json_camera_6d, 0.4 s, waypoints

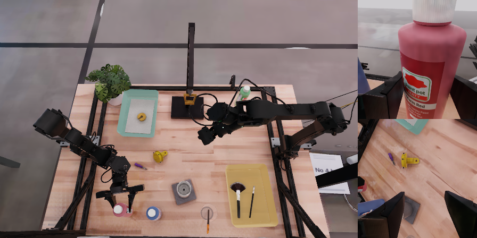R 100 62 840, -57 34 75, 68 -31 66, 45. L -216 355 839, 16 97 -20, -99 15 -6, 47. Camera 1025, -1 -43 -90
{"right": {"position": [0.100, 0.062, 0.840], "rotation": [-0.459, -0.887, 0.053, 0.682, -0.313, 0.661], "gripper": 0.045}, "left": {"position": [-0.216, 0.355, 0.839], "rotation": [0.025, -0.201, -0.979, -0.987, 0.150, -0.056], "gripper": 0.047}}

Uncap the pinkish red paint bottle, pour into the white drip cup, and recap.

{"right": {"position": [0.100, 0.062, 0.840], "rotation": [-0.459, -0.887, 0.052, 0.681, -0.313, 0.662], "gripper": 0.046}, "left": {"position": [-0.186, 0.337, 0.847], "rotation": [0.106, -0.164, -0.981, -0.957, 0.251, -0.145], "gripper": 0.035}}
